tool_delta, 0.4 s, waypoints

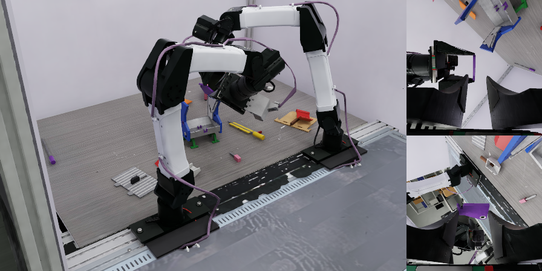R 17 518 1184, -46 60 -65, 37 80 47, 52. L 43 513 1138, -31 59 75, -44 61 -66, 34. Camera 745, 0 50 86, 100 0 0

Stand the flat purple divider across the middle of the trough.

R500500500500500500459 L505492508501501501499
